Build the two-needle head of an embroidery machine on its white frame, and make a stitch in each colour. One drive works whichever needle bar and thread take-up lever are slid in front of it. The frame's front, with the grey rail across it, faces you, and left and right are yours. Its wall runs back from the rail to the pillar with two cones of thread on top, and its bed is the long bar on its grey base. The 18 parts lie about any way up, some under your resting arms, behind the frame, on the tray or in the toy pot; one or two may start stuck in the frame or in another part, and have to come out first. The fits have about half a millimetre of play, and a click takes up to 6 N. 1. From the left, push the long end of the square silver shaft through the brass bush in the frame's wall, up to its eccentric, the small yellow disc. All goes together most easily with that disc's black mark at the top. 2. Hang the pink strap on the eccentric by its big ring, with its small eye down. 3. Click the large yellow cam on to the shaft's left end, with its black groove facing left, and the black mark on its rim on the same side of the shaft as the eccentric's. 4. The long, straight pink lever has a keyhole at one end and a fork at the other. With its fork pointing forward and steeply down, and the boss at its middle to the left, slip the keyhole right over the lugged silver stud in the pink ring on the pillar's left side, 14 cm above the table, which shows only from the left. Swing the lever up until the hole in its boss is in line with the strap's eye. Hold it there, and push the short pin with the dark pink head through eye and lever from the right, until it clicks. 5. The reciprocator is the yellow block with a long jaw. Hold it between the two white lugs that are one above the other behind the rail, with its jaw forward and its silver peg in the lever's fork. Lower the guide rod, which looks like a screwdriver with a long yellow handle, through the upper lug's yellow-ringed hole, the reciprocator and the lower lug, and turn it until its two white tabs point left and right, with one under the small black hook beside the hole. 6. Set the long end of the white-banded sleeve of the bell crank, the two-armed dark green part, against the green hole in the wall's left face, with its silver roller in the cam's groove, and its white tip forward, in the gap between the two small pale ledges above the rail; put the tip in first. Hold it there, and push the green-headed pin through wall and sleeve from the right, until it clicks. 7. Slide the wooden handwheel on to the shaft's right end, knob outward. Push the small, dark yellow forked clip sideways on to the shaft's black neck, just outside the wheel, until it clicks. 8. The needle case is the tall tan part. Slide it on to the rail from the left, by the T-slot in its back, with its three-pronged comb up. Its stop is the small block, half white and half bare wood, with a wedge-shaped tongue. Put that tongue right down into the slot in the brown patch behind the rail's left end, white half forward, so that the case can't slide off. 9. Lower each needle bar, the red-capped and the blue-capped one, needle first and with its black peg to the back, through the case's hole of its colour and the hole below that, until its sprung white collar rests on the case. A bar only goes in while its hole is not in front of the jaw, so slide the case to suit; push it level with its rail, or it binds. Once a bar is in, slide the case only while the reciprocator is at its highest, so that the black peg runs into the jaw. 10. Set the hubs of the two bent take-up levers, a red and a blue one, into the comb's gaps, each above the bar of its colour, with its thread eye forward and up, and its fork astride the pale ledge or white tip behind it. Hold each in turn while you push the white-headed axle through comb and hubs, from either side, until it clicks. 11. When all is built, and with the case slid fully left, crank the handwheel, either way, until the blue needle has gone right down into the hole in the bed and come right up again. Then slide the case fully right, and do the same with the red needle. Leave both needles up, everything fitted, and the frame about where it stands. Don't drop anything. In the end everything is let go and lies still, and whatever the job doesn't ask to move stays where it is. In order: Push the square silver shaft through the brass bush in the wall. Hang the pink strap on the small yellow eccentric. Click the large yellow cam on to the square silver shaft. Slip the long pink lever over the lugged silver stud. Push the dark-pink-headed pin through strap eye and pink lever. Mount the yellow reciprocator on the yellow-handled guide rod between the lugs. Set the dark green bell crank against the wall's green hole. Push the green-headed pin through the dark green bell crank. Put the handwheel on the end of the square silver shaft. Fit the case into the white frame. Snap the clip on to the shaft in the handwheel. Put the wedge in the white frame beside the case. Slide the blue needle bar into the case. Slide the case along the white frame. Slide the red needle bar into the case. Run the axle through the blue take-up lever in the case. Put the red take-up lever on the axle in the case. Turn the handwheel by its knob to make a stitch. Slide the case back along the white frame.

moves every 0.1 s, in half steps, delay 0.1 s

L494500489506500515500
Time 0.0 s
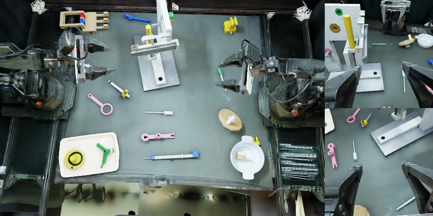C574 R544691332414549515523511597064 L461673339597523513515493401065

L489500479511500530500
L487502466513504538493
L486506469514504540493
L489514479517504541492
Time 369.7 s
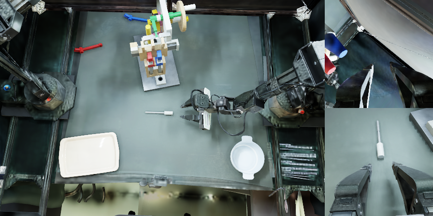C574 R515728309416554505507501600033 L502643405579551533514431571027

L464560544482488521500
L464564544482486521500
L471552536483488516500
L472554533485490515500
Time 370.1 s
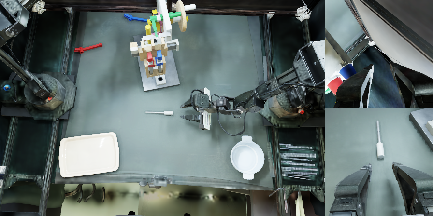C574 R515728309416554505507501600033 L497655411570564532519441578027

L473560530483490516500
L472570533481488519500
L473572530480488517500
L474572527480490517500
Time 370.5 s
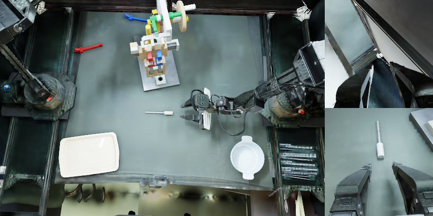C574 R515728309416554505507501600033 L493668415560575528522451584027

L475574525480490517500
L481546519486492512500
L480546517488492511500
L479556516484492513500
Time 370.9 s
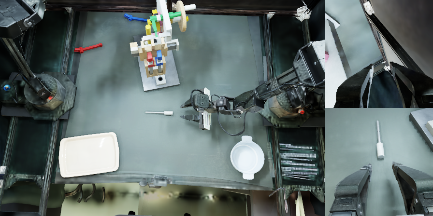C574 R515728309416554505507501600033 L491679417552582523524460589027

L475566518482490514500
L474570516482490517500
L472570515482490517500
L473572512480490517500
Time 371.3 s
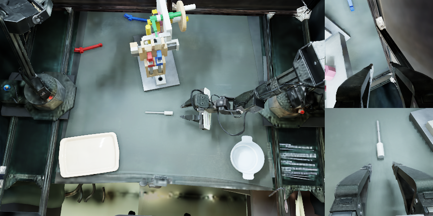C574 R515728309416554505507501600033 L488691419543589516526471592027

L470572511480490517500
L467570511481490519500
L466568509483490518500
L467564506482490517500
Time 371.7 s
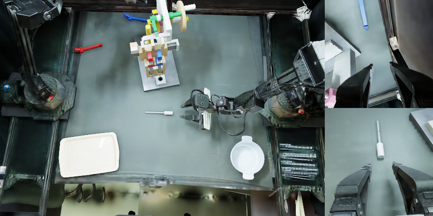C574 R515728309416554505507501600033 L483707419529595505526487596027

L469556505483490516500
L472544506486492512500
L477530508489492508500
L480522506490492507500
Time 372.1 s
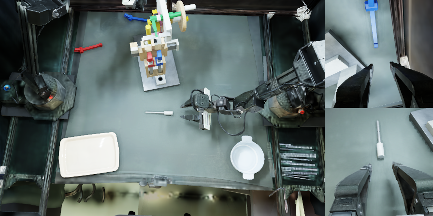C574 R515728309416554505507501600033 L479717419521598497525497597027

L480516506494492506500
L482512505494494506500
L484510504496494505500
L484508504495492503500
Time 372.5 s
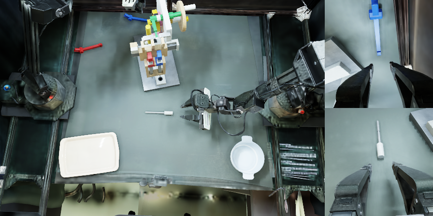C574 R515728309416554505507501600033 L478721419517598494525501597027

L485508506495492503500
L485510506493492504500
L485508506494492506500
L489500506496492502500
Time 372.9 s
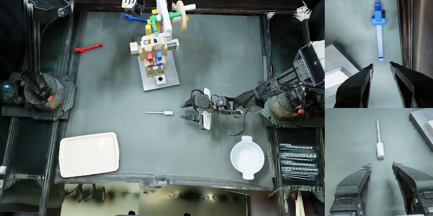C574 R515728309416554505507501600033 L476724418514599492524505597027

L491494505498494501500
L494492506499494498500
L494492506499494498500
L494492506499494498500
L494490506499494498500
L494490506499494498500
